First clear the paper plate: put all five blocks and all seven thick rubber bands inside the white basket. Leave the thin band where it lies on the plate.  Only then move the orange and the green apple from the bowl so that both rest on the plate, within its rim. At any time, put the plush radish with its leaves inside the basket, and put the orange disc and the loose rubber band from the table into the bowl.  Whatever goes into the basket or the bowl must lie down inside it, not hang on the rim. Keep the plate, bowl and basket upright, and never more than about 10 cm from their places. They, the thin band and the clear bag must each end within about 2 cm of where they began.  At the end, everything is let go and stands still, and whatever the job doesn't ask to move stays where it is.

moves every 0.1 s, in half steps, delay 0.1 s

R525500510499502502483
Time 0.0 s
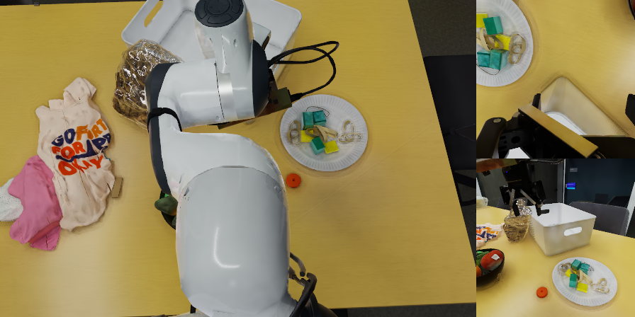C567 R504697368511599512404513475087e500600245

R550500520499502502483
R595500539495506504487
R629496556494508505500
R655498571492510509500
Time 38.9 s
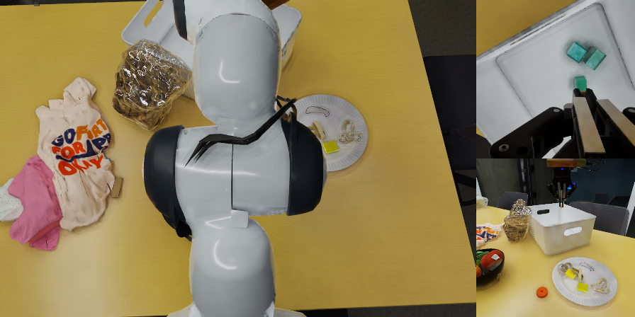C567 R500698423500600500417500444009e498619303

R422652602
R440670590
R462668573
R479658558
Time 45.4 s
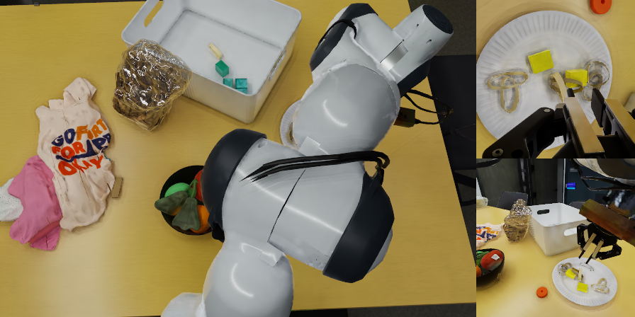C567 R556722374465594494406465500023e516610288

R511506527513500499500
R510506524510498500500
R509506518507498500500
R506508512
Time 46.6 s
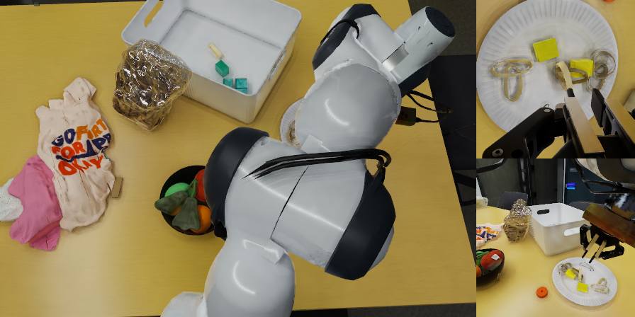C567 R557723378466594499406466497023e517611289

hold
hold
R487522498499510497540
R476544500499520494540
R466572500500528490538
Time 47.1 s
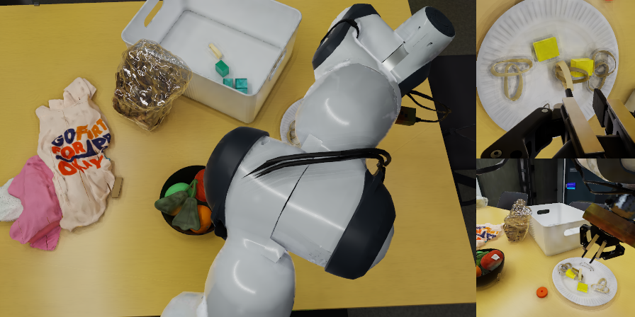C567 R557725378466594500406466500035e516611289

R458590498498530489530
R460588494498524492520
R469578493499516494511
R480560494499510494500
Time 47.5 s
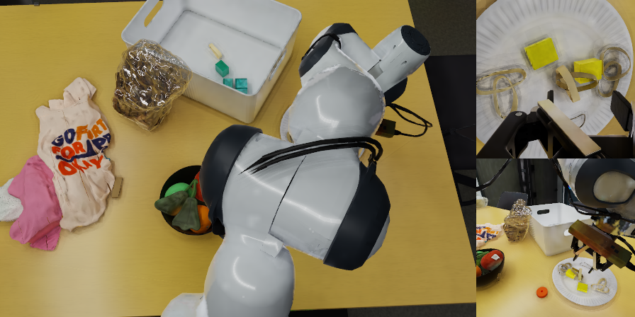C567 R552737379469595503405469509065e516612291

R487546494501508496500
R491534496499506497500
R491526496
R491516496
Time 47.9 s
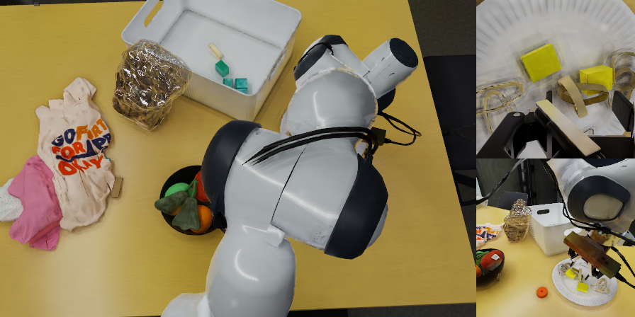C567 R551743378469595503406469511065e516614294

R492510497
R495504497
R495502497
R495502497
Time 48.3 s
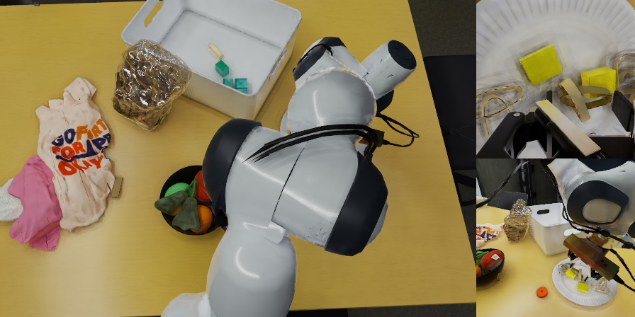C567 R551744378469595503406469512065e516614294

R495502497
R493502495
R495500494
R496496495
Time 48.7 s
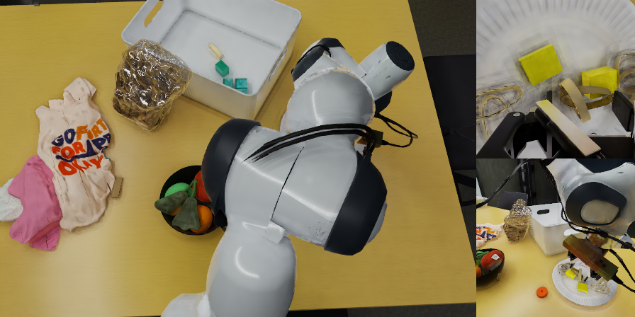C567 R550745379470595503405470512065e516614295

R499494494
R501492496
R501492496
R499494497
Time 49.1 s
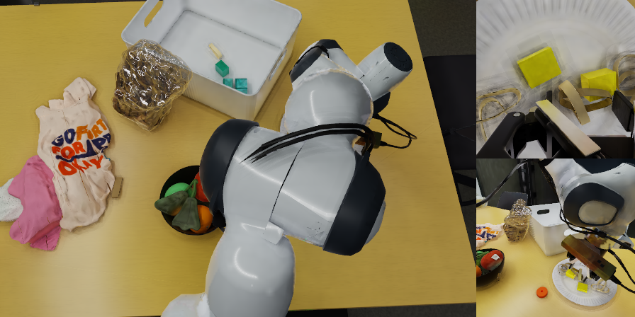C567 R550745378471596504405470513065e516614294

hold
hold
hold
hold
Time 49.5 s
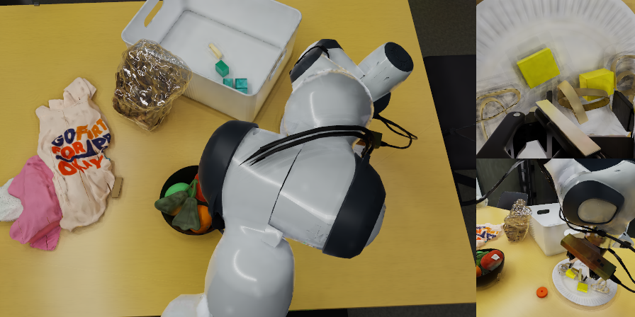C567 R550744378471596504405470513065e515613294

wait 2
R502502501500500500460
R500502500500500500460
R500502500500500500460
R500502500500500500460
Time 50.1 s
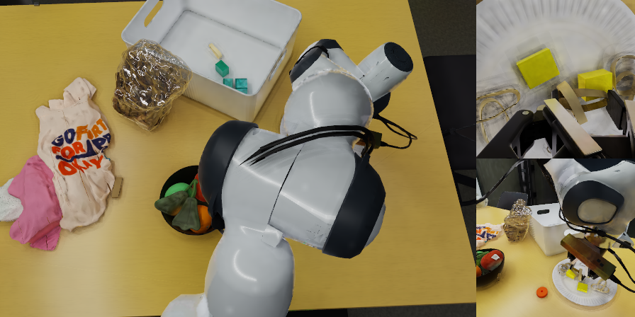C567 R550744378471596504405470513053e515613294

R500502500500500500460
R500502500500500500460
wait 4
R502478501
R502456501
R502426501
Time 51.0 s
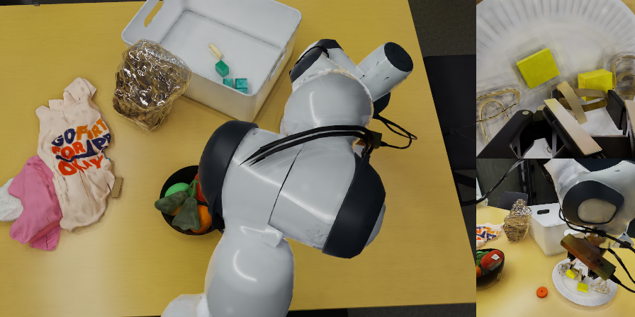C567 R550743378471596505405471513053e515612292

R501398498
R499392494
R497396493
R498428492
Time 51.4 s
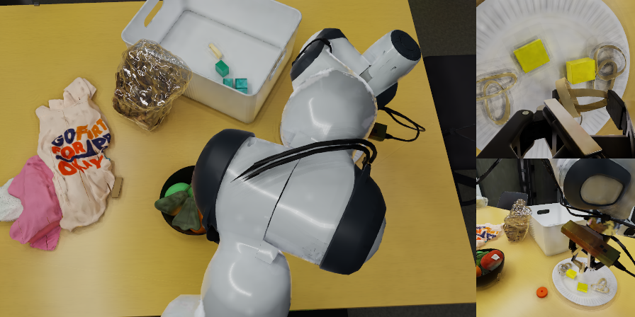C567 R550730379471595506405470513053e513609287

R498458492494496501490
R501482491494496501490
R501494491493496500490
R503494492493496500490
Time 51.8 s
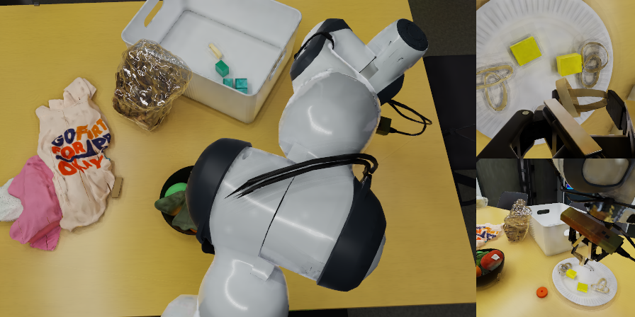C567 R550727379471595507405470513053e513608285

R503494492493498500490
R502494497
R503494502
R502496504
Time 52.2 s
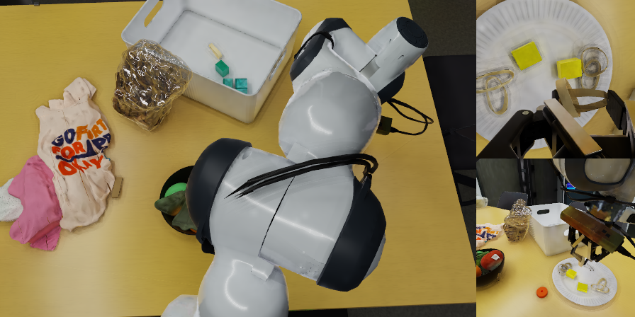C567 R550726378471596504405471513053e513608285

hold
hold
R502504501
R502506501
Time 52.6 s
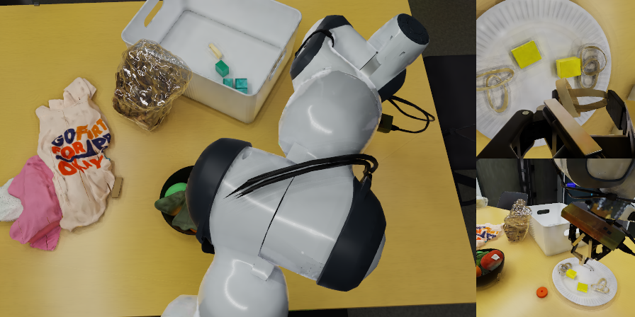C567 R550725378471596503405471513053e513608285

R502504501
hold
hold
hold
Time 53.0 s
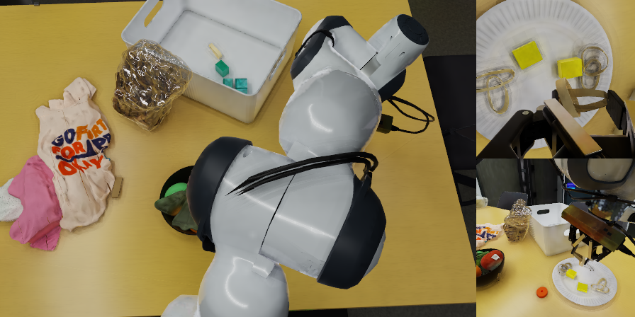C567 R550726378471596503405471513053e513608285

hold
R499470502501502498490
R496442502
R485396514502510497490
R472360522502514494490
R449344545503520492490
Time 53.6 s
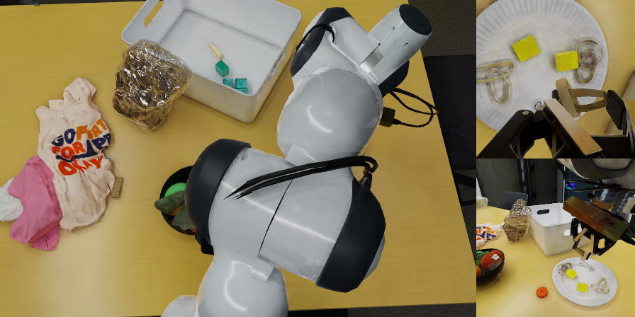C567 R550717381473596504405472516053e511607283

R431344564501522491490
R410374588501524491490
R399404607500526490490
R393442623500528490490
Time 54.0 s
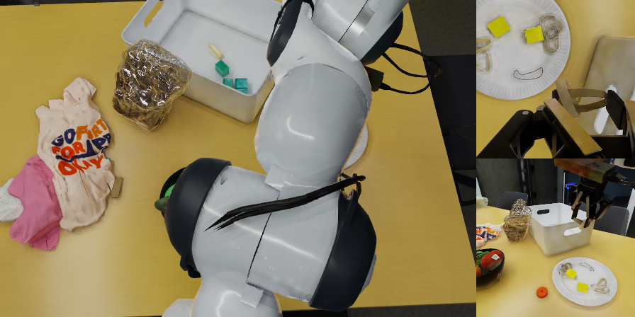C567 R536693395479597510407477529053e507606280

R392468632498530489490
R395490641498532489490
R398504651499534487490
R399518656500534486490
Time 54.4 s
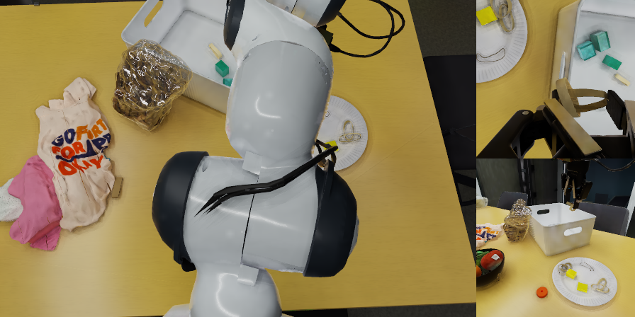C567 R518690413486598511412483544053e503610289

R400528662502534487490
R404552660504534488490
R408572658504534488490
R421604642504532488490
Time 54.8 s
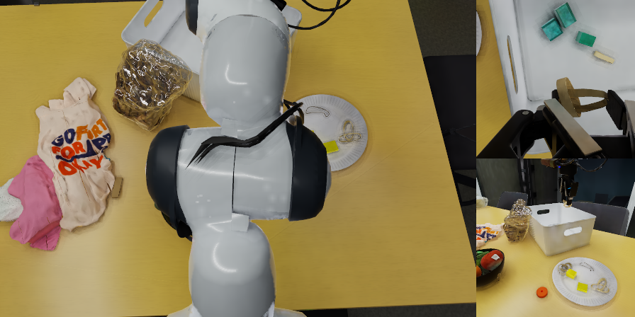C567 R504695430494599511418489556053e499618302

R432626630505530486490
R450650607505528489490
R466662588507526490490
R483652563506522492490
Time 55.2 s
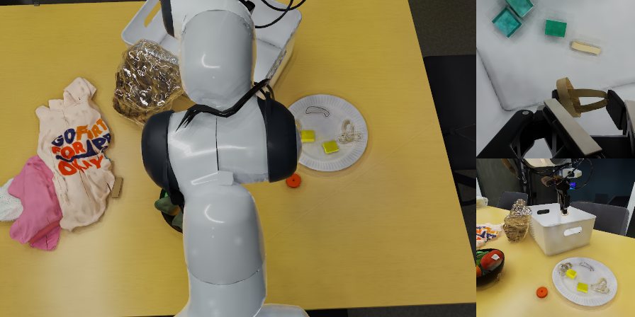C567 R494716443502599511427494568053e494632316

R495636545507518493490
R502604533506514495490
R505578525507510497490
R504552519507508497490
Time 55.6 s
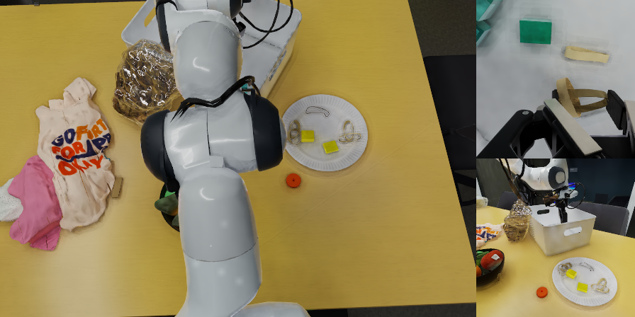C567 R493736447506599511432496573053e491642323

R503538517506506499490
R503522514506504499490
R503510514506502499490
R503504514507500500490
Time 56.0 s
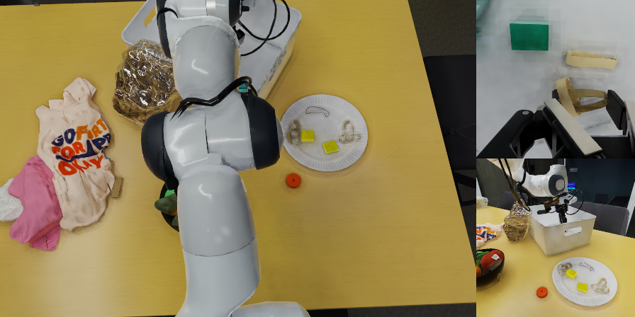C567 R493741447507599511434497575053e490645324

R501500513
R502500511
R502502508
R501502506
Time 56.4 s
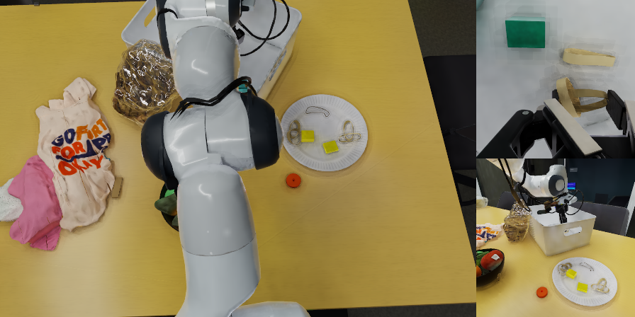C567 R493740449507599513434495575053e490645324

R501504503
R501504498
R502502497
R501502496
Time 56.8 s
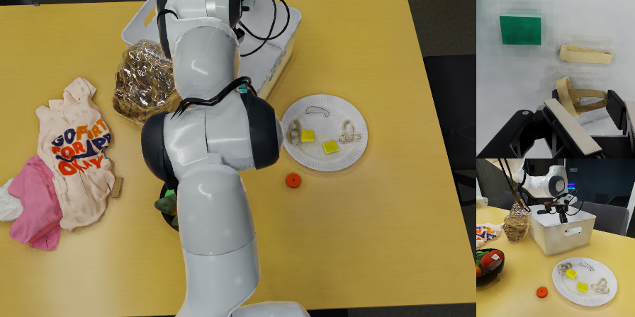C567 R493741450508599514434494575053e490645324

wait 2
R499496497
R499496497
R499496497
R499496497499500502514
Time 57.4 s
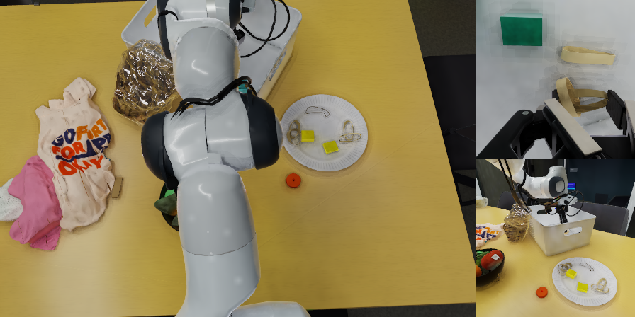C567 R493741449508599514434494575053e490645324

R499496497499500502514
R499496497499500502514
R499496497499500502508
R497498498
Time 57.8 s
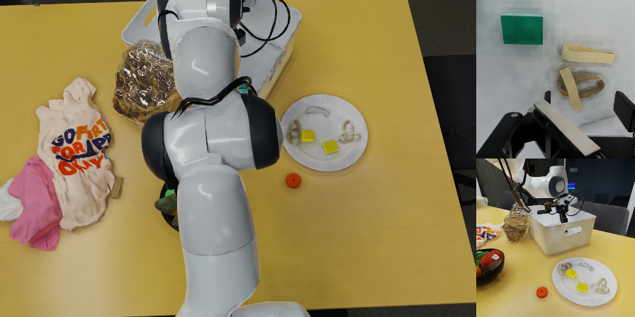C567 R494741450508599514434494575067e491645324

R497498498
R497500498
R498500496
R498500496
R498500496
hold
R499472494
R501444496
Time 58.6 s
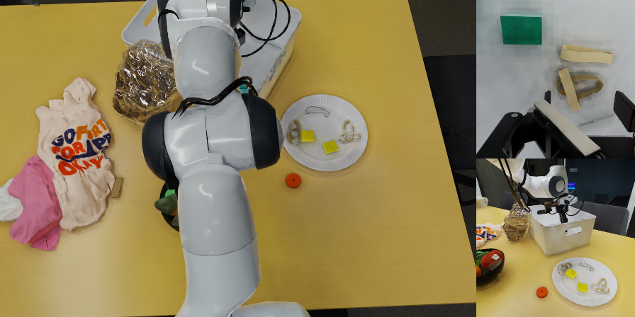C567 R493740449507599514434494575067e491644324

R507396490
R511360484
R527338465
R541332448
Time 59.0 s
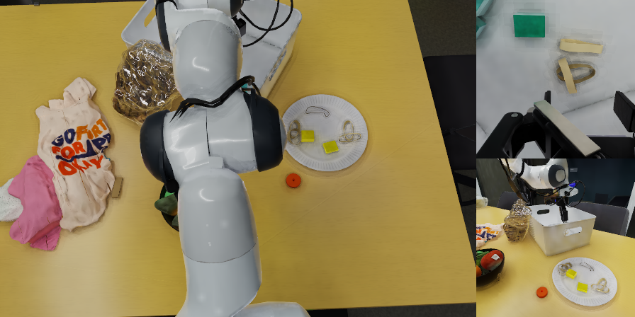C567 R494724448506599514435493575067e492637319

R564354418
R581376393
R597414367
R604438350
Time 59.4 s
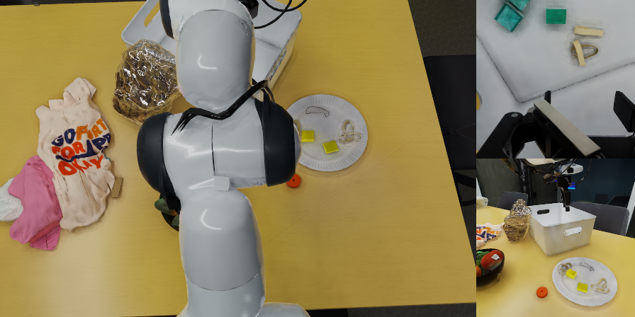C567 R503702437505599514435492576067e495623308

R609466339497510498500
R611484336496522499500
R612500339497536501500
R611508343498548503500
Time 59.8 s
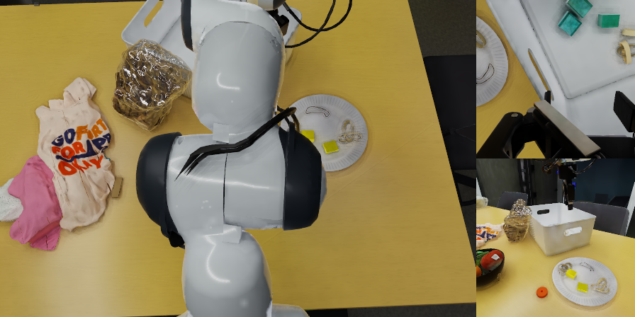C567 R520697414505600508442496581067e499611291

R609520349499558504500
R607528355499564504500
R605550363498564503500
R600568373498564503500
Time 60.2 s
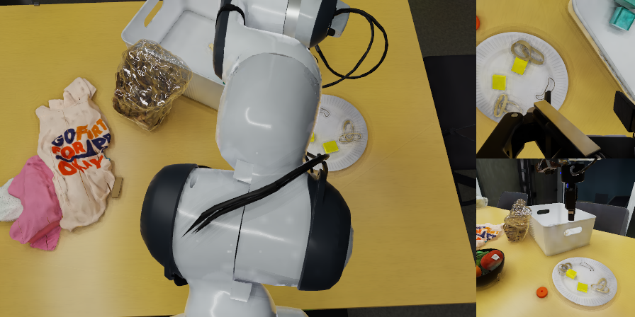C567 R535700390502600502468499595067e503604278

R583590402499556502500
R567606427500548500500
R545602460502538497500
R526594487504530498500
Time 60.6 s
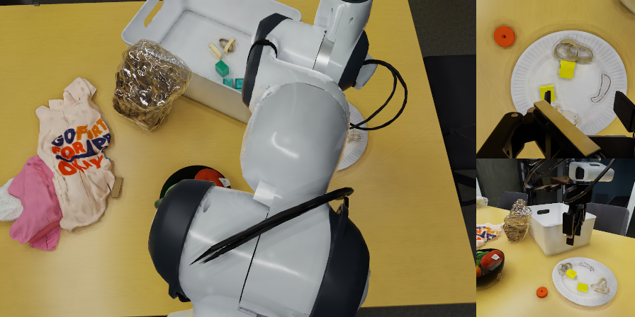C567 R545716374499600498493502600067e505603273

R519562508505520496500
R518534520505512496500
R522514525505508496500
R521502526508506496500
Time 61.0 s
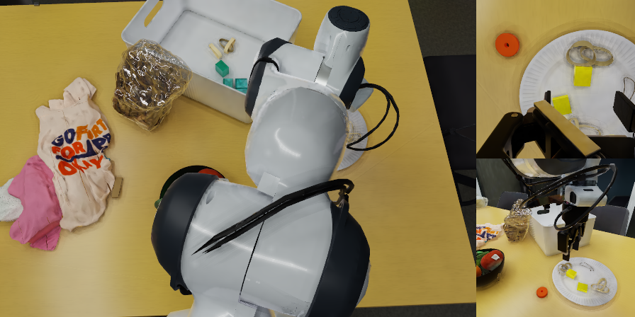C567 R545722372498600497497503600067e506603274

R521500526508506496500
R521500526506506495500
R518502520505506496500
R513504516
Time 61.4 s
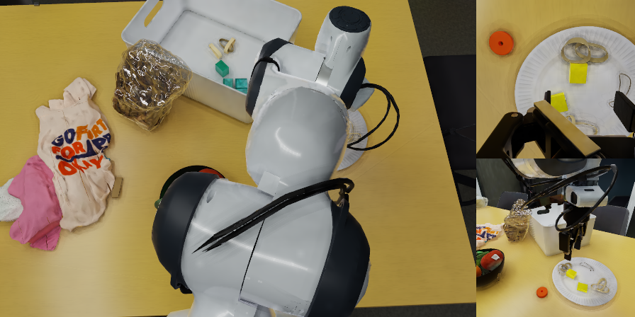C567 R547722374499600500500500600067e506603275

R508502513
R503502509
R500500507
R498498503
